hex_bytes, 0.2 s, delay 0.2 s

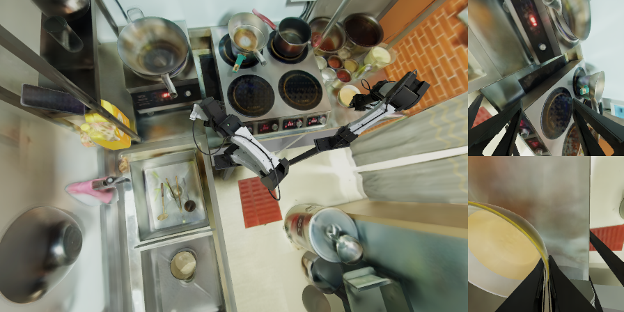R 864 978 588, 1 98 21, -3 21 -98, 7. L -37 758 401, -24 69 68, 22 -65 73, 74. Camera 1288, 9 97 23, 100 -9 0

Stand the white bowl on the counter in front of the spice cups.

800800800800800800FFF78F8BA8857A47708653DB
